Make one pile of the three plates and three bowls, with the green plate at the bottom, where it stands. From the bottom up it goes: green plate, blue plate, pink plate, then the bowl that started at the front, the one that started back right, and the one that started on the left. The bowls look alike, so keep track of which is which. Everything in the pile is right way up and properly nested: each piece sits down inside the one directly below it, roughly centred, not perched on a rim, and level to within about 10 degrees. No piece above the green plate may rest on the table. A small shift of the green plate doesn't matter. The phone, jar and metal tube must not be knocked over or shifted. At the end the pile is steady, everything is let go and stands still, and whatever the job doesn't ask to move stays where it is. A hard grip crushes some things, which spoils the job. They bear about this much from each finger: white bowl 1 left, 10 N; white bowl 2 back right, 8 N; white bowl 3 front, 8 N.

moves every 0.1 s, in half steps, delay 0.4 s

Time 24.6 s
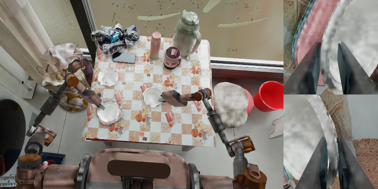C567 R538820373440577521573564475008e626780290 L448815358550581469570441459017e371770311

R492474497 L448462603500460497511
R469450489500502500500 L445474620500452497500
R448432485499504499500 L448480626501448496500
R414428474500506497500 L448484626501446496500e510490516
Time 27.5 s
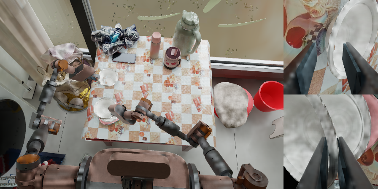C567 R465803346450581529569558457008e576773302 L437816411562577513576437516028e379766320

hold
hold
hold
R499498501499500499509 L501502499500500503480
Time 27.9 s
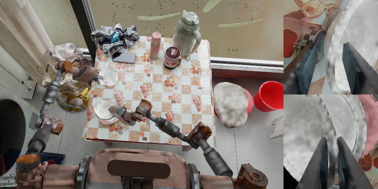C567 R465807345450581529569558457008e577775300 L440820411562577512576437516028e382766320

R494494503499500499509 L504504496500500503480
R501486499 L504504496500502500494
R508478494
R525460486
R539444477
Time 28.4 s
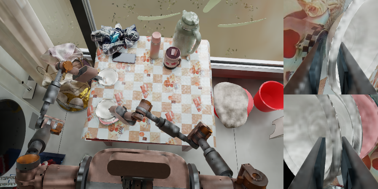C567 R466808346451582529569557456015e577775300 L440820411561578512576437516012e382766320

R566436464503500500511 L501490496
R585432452501500501511 L501478493
R592438447500498500540 L506452475500510500500
R593444449500500500540 L508434460500516500500
